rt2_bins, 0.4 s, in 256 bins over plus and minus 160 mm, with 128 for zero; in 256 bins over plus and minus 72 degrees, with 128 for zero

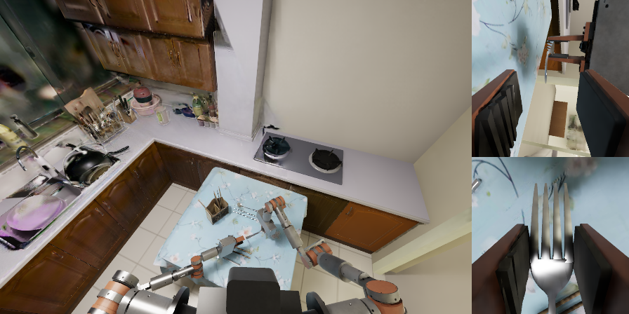R 460 -130 104, 1 -3 -100, -87 -49 1, 25. L 377 18 128, 48 -85 -21, 11 -18 98, 32. Camera -71 32 1318, 69 3 -72, 3 -100 0

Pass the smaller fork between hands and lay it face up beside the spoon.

0 128 128 129 128 128 128 255 136 114 124 129 127 128 141
